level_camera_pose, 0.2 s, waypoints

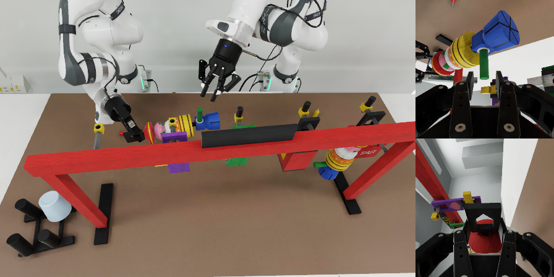R -207 651 483, 63 -3 -78, 11 99 5, 47. L 13 552 558, -40 68 -61, 84 1 -54, 33. Camera 876, 1 81 58, 100 -2 0
R448663371563497422511599505047 L503638389460568439584501446033

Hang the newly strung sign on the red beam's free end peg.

R447659369573511433489599504007 L505635394459568439587509452040
